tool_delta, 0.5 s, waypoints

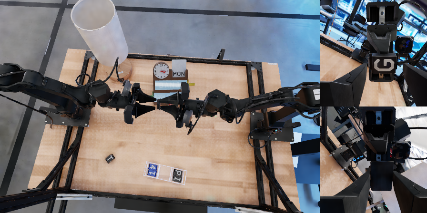R 10 636 236, -100 0 9, 5 -87 50, 25. L -25 636 237, 100 0 -8, -7 -49 -87, 45. Camera 905, 0 94 34, 100 0 0

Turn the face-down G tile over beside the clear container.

R500500500500500500475 L499500508500500500501
